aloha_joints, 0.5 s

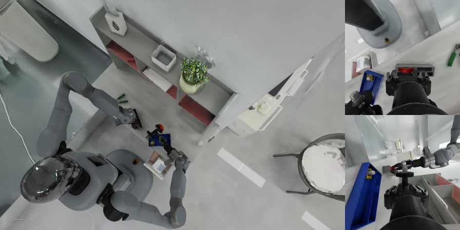R joints -44 40 -30 80 -61 46 33, 411 -65 127, 21 98 -8, 15 5 99, 22. L joints -33 -63 110 -108 36 -21 38, 378 98 61, 7 -4 -100, 48 88 0, 67. Camera 288 -314 1611, 20 15 -97, 62 -79 0
[-0.577, -1.108, 1.916, -1.884, 0.621, -0.371, 0.659, 0.66, -0.767, 0.698, -0.523, 1.392, -1.061, 0.796, 0.580, 0.22]

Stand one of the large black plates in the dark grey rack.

[-0.630, -1.090, 1.907, -1.920, 0.590, -0.395, 0.674, 0.67, -0.767, 0.698, -0.523, 1.392, -1.061, 0.796, 0.580, 0.00]
